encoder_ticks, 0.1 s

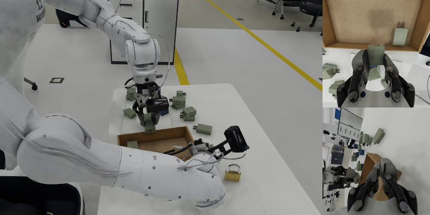R joints -34 -78 75 -32 -19 -39 62, 543 -86 73, 28 88 -39, 38 -47 -79, 0. L joints 18 -61 -9 -91 33 -20 -64, 380 44 82, 4 -28 -96, -98 -18 1, 35. Camera 344 -656 612, 10 83 -55, 99 -12 0
1666,1158,2903,1680,1829,1600,2751,0,2250,1356,1942,1013,2422,1821,1325,35

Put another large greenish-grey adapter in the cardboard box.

1662,1159,2900,1681,1825,1607,2755,0,2240,1292,1951,1027,2427,1823,1310,21
